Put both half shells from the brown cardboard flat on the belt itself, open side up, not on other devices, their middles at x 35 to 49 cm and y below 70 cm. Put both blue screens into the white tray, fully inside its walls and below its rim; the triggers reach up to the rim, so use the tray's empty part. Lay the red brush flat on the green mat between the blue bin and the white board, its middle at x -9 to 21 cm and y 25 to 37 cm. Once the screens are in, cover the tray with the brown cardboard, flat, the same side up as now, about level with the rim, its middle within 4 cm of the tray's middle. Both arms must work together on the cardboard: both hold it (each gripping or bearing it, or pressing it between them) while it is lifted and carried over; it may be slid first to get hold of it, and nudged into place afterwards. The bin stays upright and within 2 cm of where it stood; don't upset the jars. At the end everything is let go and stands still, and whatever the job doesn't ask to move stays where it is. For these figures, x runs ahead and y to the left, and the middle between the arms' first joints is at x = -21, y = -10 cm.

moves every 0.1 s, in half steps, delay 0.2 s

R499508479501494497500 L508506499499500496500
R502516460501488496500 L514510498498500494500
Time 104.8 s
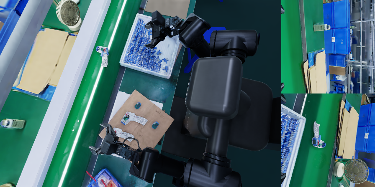C577 R504698374419558504502496600107e610694334 L443699245411527538539499592107e570696197

R502522442502484493500 L524514496497498490494e503490463
R502526436502482493500 L530520494494498487494e502488453
R503526432502480493500 L534522495491502486491
R505528433501482491500e528484522 L535522497494500487494
R504526434503482491500e524484528 L532520494494498487493
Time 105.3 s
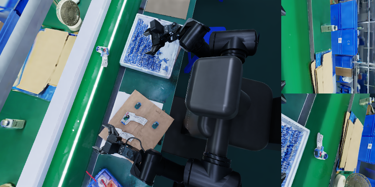C577 R504703362421562495489495599107e614692335 L448703244414536536538498592100e571695192

R504526434503480491500 L534522495495500485495e501490472
R503526432502480493500 L533520498496500487493e500488466
R504526434502482493500 L530522490492498488495
R505526431501482491500 L534522493493498485493
R503526432501480491500 L535520497495500485495
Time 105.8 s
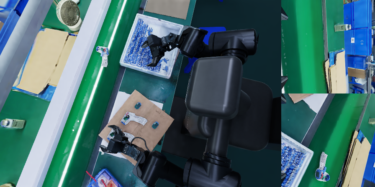C577 R504709346427567484474494596107e618689340 L456709242419548533537499593091e572693188

R501522432502480493500 L532518494496500487493e501494485
R502524434504482492500 L532520494494498487495e501494483
R499524433502480493500 L532522489492498488493
R497524432502480493500 L534520495494500487495
R494526437502482493489 L534522495495498485493
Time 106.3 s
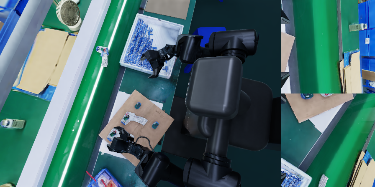C577 R505715329436572474458495591107e615689345 L465715241425560529536499593082e573692187

R491524434502480493489 L532520494496498487495
R488524437504480492481 L530518494496498487493e496498489
R486522437504482494487 L532520494494498487495e493496485
R486520437503482495482e448514500 L527522487492498488493
R487522435502480493488 L531522492493500485495
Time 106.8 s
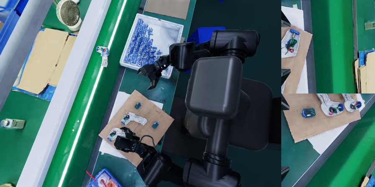C577 R503722313445577466444497583087e605691349 L474720240433570525535499594072e574692188

R491512459501488496492 L518512496498500492500
R489510466501490497488 L510506499498498494495e491496486
R492514463501490497489 L518512496498498492495e490496482
R491514459501488497493 L515514489495500491500
R493508477501494497500 L511510494496500495500
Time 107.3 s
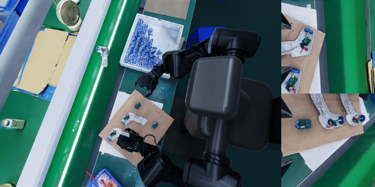C577 R501727300454580461434499575066e595693349 L480725239441577522534499594064e574692187

R494506481501494497489 L505506496499498496500e493496484
R495506478499494498489e487506487 L508506498e491494478
R498506480499494498493e491506484 L506508494497500497500
R500506481 L510508497
R497506484501496497500 L506506498499500496500e489492478
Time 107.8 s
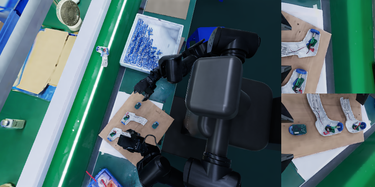C577 R500728296457581459431500572056e590694348 L482726239443579521534500594064e572692185

R496504487 L508506498e484490470
R496502489500496500500 L503506495497500497500
R499504490 L506506500
R499506490500496500500 L503504501e487490473
R498504492 L502502499e484484463
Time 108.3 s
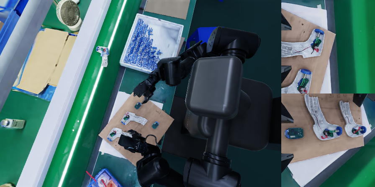C577 R500729293459581458429500570056e588695347 L484728238445581520534500594064e571690181

R499500496e498504488 L505506496
Re500504487 L504504499
R504502494
R501502497
hold
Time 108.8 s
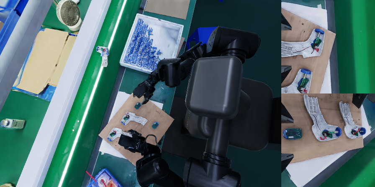C577 R499729292459581458428500570056e588695346 L484728238445581520534500594064e570689178

hold
hold
hold
R500518494500496500500 L497520503499498498500
R499536485500492500500 L492540507499496498500
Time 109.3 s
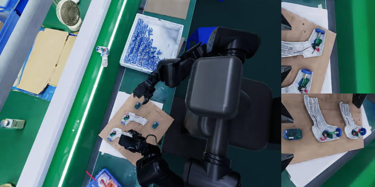C577 R500730292459581458428500569056e589695345 L484728238445581520534500594064e570689178

R503554484501490497500 L489556512500496500500
R501558483501488497500 L488560514500496500500
R499550484501492497500 L490554514
R495540485 L485542513
R491532484 L480532509
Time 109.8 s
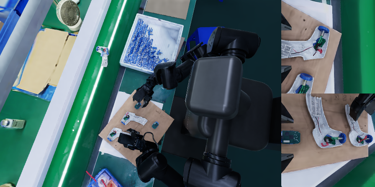C577 R499741288463581455422500563056e589696344 L481741240445582517530500595064e569689178

R491528484 L480528509
R492516490500500500460 L485514505500498500460
R497504497498500501460 L493502504500498500460
R498500501500500500472 L497498503501500502467
R501502504500502500488 L497498503501500502480
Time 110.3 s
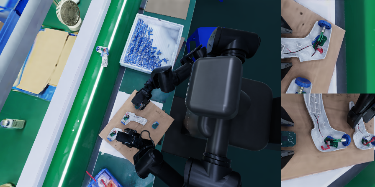C577 R497746285464581454422500562029e589697342 L478746241445582517530500596040e566690179

R501500502500500500488 L498498501500500500480
R500500500500500500488 L500500500500500500480
R499486503 L496486501
R499474503 L496472501
R502458512 L483454506
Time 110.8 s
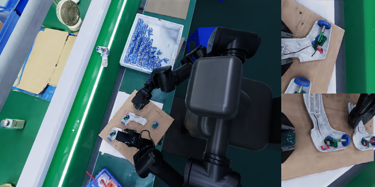C577 R497744285464582455422500563029e588696343 L478745242445582517530500595040e565691181

R506450523 L471444507
R506450530 L463444508
R504456530 L463450508
R500474519 L474470504
R497490509 L486484502e484498495
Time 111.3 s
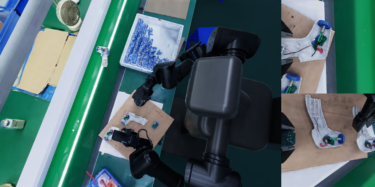C577 R499735290464581454422501562029e587695346 L474736243446582517530500595040e562693184

L496496501e492496488
hold
hold
hold
hold
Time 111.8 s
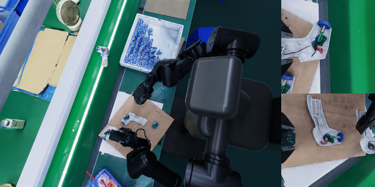C577 R499733291464581455422500563029e589694348 L472734243445581517530500595040e557693184

hold
R509496520500506500490 L477502495
R517494541500510500490 L456506489
R527494556499512498490 L437506483
R531494562499514498490 L430506479
R531492563500516500490 L426506478e436486483
R533494563500516500490 L426506480e436484483
R533494563499514498490 L429508481
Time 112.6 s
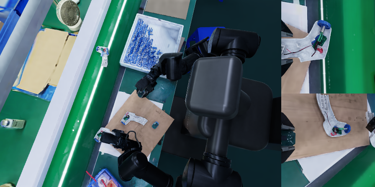C577 R503730304458581459429499571029e598692351 L458736240445581518530500595040e548693184

R534494565501514497490 L429508481
R532494565501516497490e558484490 L429506481
R533496563499516498490e560484483 L429506481
R533498561497516499490 L427506482
R533500563499514498490 L427506482
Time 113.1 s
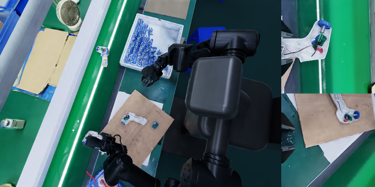C577 R510728320453581465439499579029e611688351 L441738236445582518530500595040e534689182

R534502565499516498490 L429506481
R534502565499516498490 L429506481
R534504565499516498490 L429508481
R534504565499516498490 L427506484
R534506565499516498490 L430510485
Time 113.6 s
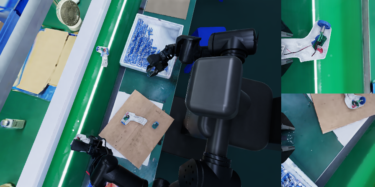C577 R518727338449581471450500587029e624683347 L422741231445581518530500595040e519683185

R534506567499516498490 L429512488
R534506567499516498490 L441524498
R534506567501516497490 L451532510
R534506567499516498490 L477538512
R532504565499516498490 L491534505
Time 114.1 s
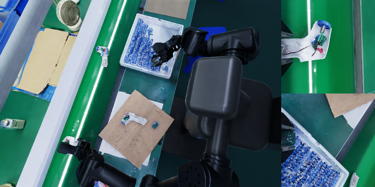C577 R525727354446581478461500592029e631680342 L407747229444581517530500595040e510679189

R532504567499518498490 L501522502499500498520
R532504565500516500490 L501508502500500500520
R532504567500516500490 L499498503500500500517
R532504567499516498490 L501500502500500500505
R531504568499516498490e509490508 L507480502499504496500
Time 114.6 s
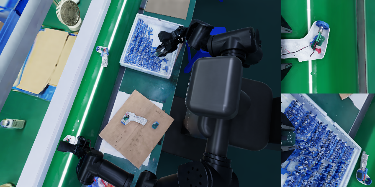C577 R532727371444581485474500597029e634679339 L407750230445582517530500595059e507678191

R530502566500516500490e509490510 L511460501498508494500
R531502563502514499490 L507436489496510495500
R529504558501514497490 L511428482496512493500
R522504541499510498490 L507438483496510493500
R519502546500512500490 L507450470496510495500
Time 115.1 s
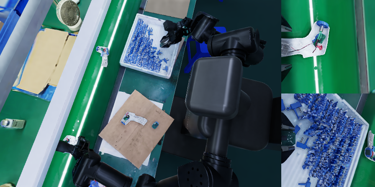C577 R538728385443581491485500599029e635677340 L410741228451585519537501593059e506675188

R526502559500514500490 L516458459496510493500
R526516561500514500490e500496513 L520464445493510492500
R524530553500512500490e500496513 L519466450494512494500
R516544530499506498490 L518468446494510494500
R508552510 L521468447493510492500
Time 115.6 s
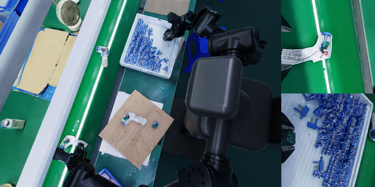C577 R544731398442581498495500600029e634678341 L415730217460590519546501589059e505667178

R501548497 L521468447493510492500
R501542496 L521468447496512493500
R501524496498502501520 L522472446495512491500e503446453
R501510496498502501520e506492506 L524474444491512492500
R501504497500500500516e510488511 L528476445491510492493
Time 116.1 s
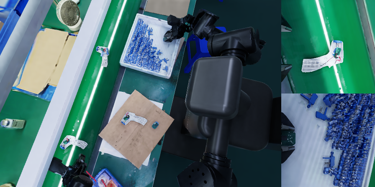C577 R544740399442581498496500600032e633678341 L421724206469593520554500584059e505658169

R506506498 L534480449493510492493
R503488495 L538488454496510493486
R501472497 L536492461494508496489
R500464500 L532498469494506496493
R501470502 L529502480498506494488
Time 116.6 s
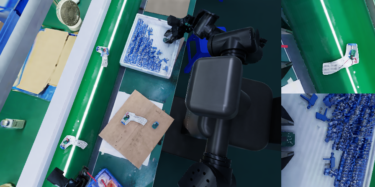C577 R544737398442581497496500600048e634677342 L428719194475595517561501579045e508648160

R502474499 L522502482498504494490e508476485
R503478501 L518502484497504497493e506476487
R501482502 L510498486
R501486502e508488512 L510498491497502499500
R500488500e508486512 L510500492
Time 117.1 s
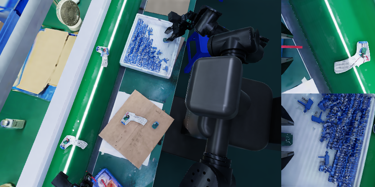C577 R544731399442581498496500600048e636675343 L433719190479596517564500577035e511644155

R504490501 L510500492499502498500
R503490501 L510500492
R500490500 L510502492499502496500
R500492500 L509502495
hold
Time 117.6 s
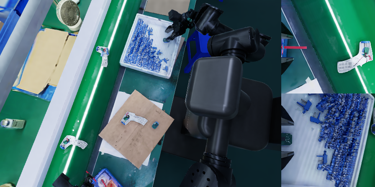C577 R544728399442581498496500600048e636674345 L435719188481597516565500576035e512642154

hold
hold
hold
hold
hold
hold
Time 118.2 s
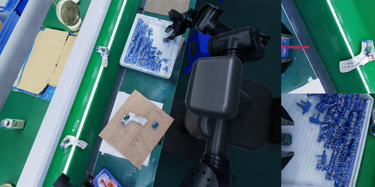C577 R544728399442581498496500600048e637674345 L436719188482597516565500576035e512643155

L497518503
L493538504500502500500
L492556507
L494562508
L494554508
L496546506
L497538505
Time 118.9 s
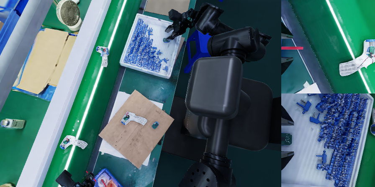C577 R544728399442581498496500600048e637674345 L433729189481597516566500575035e511647157

L498536507
L499524503500500500465
L503512501500500500465
L501504497500500500477
hold
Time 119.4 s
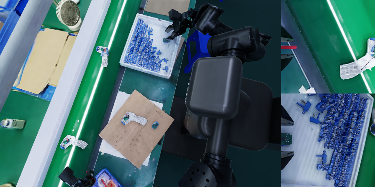C577 R544728399442581498496500600048e637674345 L432736190481597516566500575004e509650160

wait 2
L501492497
L500480500
L490464509
L477454520
L471456526
